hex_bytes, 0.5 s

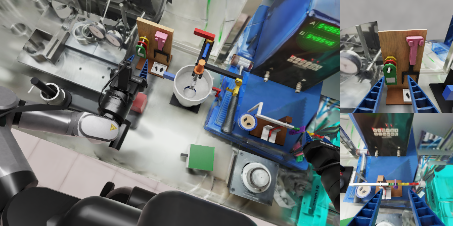R 430 586 91, 23 71 67, 95 0 -32, 49. L -63 711 373, 33 13 93, 94 0 -34, 44. Camera 882, 6 96 26, 100 -6 0

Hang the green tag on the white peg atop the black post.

8008008008008008008197BE7AF8308008008008F7
